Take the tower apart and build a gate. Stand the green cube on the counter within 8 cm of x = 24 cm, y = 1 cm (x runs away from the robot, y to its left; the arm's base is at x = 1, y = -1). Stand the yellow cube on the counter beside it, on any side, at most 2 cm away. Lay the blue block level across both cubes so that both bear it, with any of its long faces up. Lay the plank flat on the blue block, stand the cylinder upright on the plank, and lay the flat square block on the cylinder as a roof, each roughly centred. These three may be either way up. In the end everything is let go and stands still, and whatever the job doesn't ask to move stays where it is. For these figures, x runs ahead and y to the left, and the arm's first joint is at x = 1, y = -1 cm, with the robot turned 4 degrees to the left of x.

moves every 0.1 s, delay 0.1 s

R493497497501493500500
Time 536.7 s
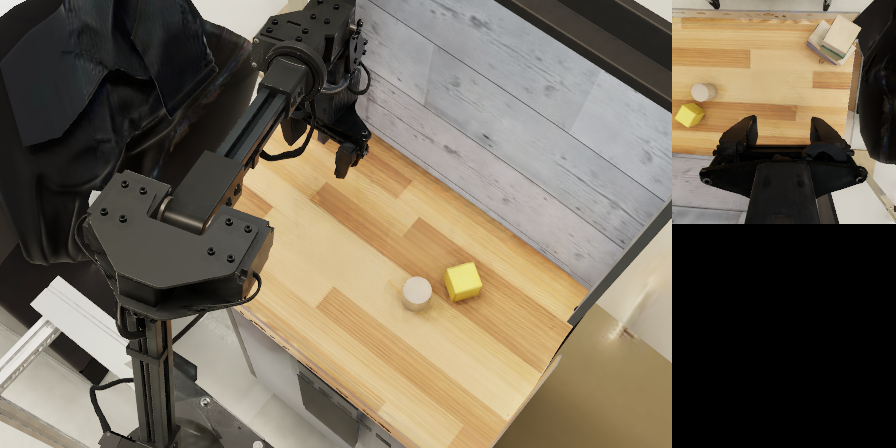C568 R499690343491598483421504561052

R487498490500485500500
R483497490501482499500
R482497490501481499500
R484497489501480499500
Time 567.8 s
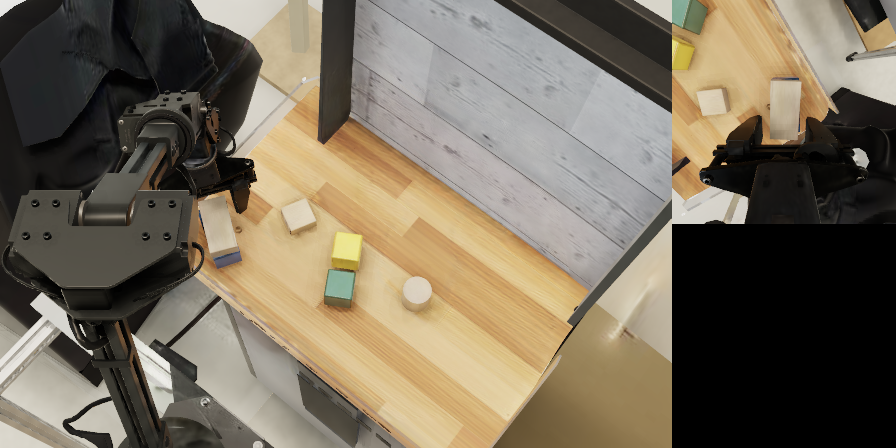C568 R472713338503599488404499471042

R500517495
R500510495
R500508496
R501506496498500500460
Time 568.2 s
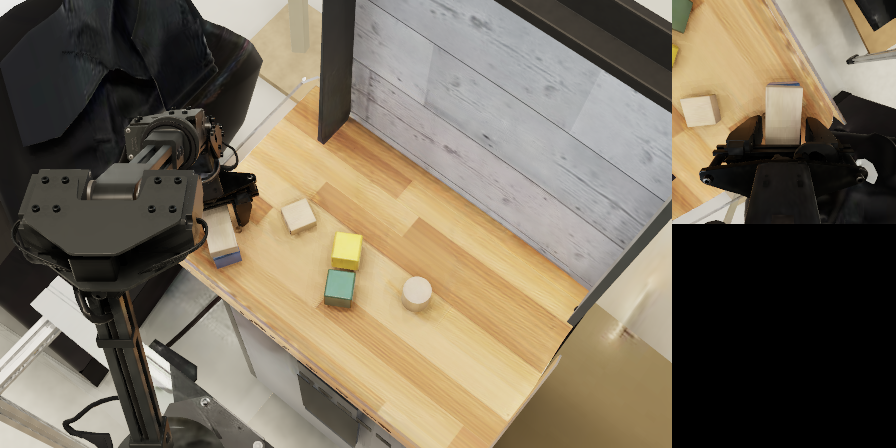C568 R471717338503599487404499471042

R500504497498500500460
R501503497499499500472
R501503497499499500472
R500496499500500500472
R501490500
R500484501
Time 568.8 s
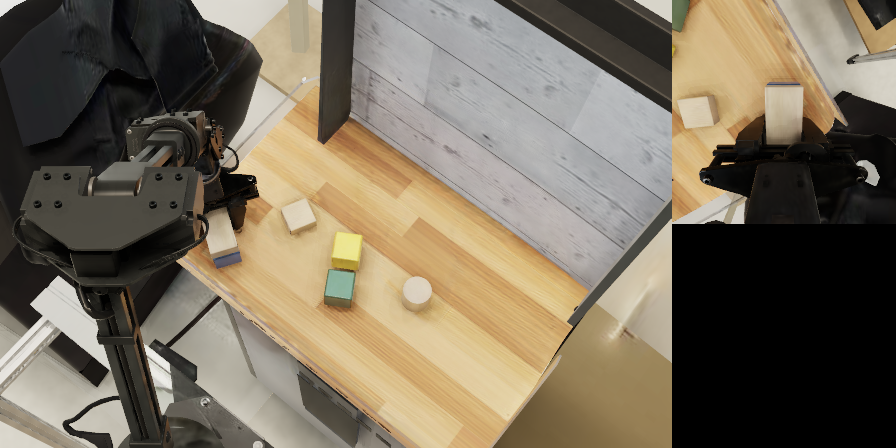C568 R471718338503599486404498471029

R500480501
R500484503
R500492504
R500496502
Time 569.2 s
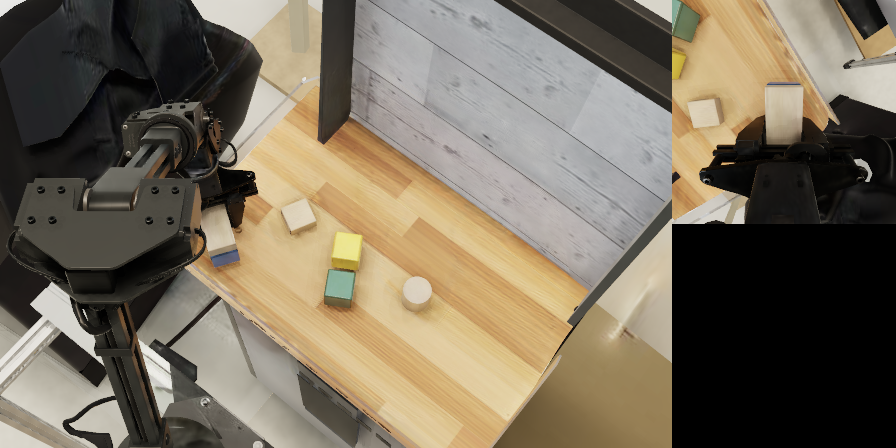C568 R472714337503599484404498472029

R500497502
R500497502
R500497501
R501497501
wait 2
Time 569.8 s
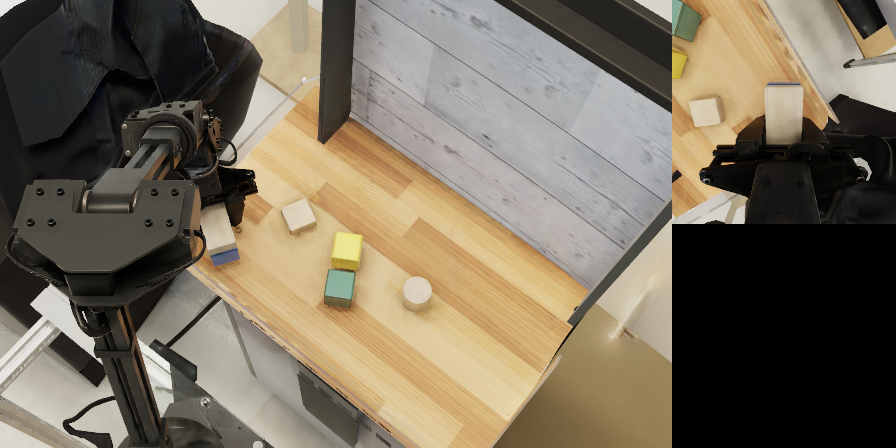C568 R472713337503599484404498472029

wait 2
R510489497500506500490
R521478494500511500490
R530478494501513500490
R537484493502516500490
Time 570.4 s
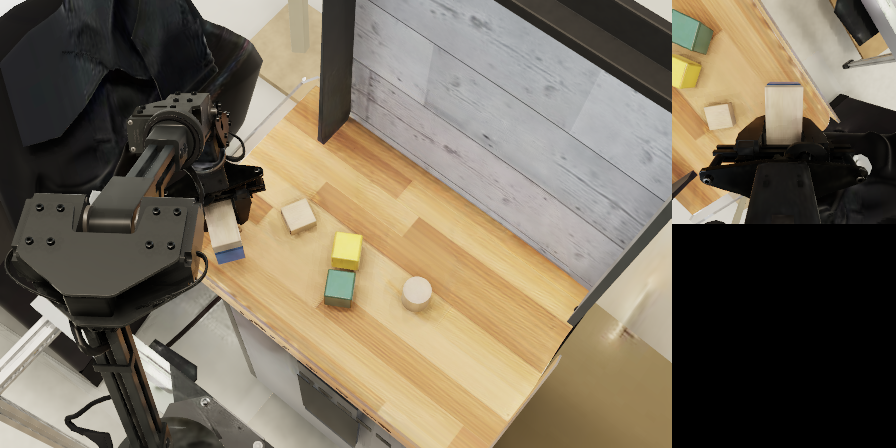C568 R477707335501599484402498480029

R537488492501516500490
R524492494500510500490
R525498494500510500490
R531501493500512500490
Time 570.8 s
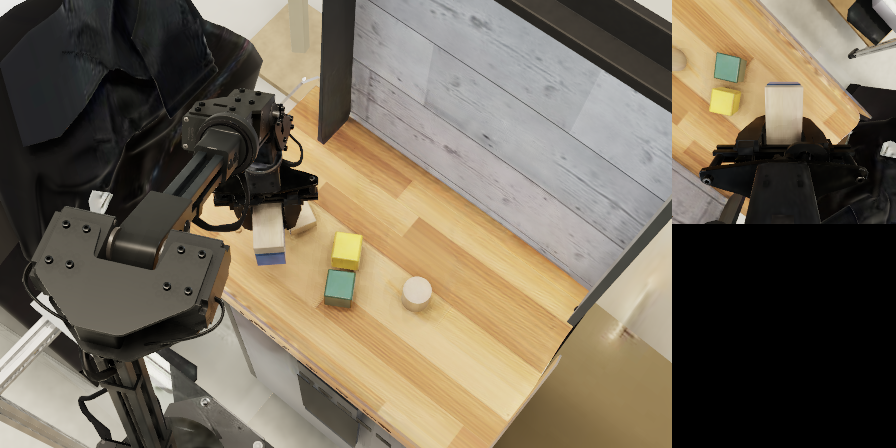C568 R488703332499599484400498496029

R536502491500513500490
R527503492500510501490
R521507493500508501490
R520510495500507500490
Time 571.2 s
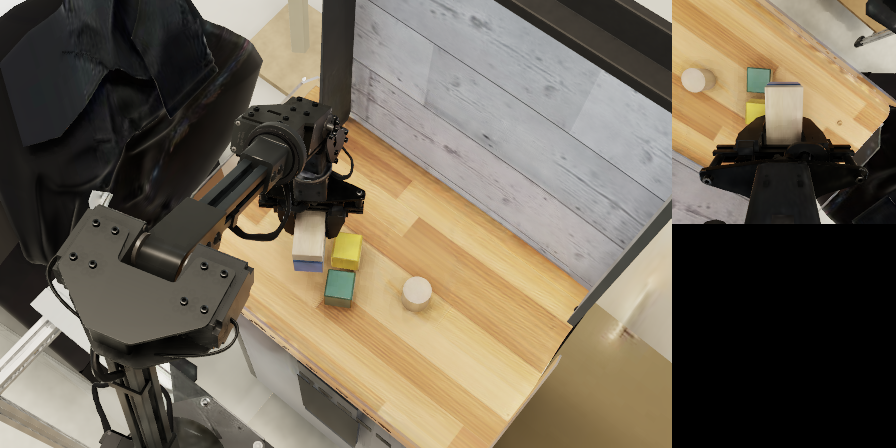C568 R499703329497599486401499510029

R519512495499507501490
R517511496500506501490
R511508497500504500490
R505509498
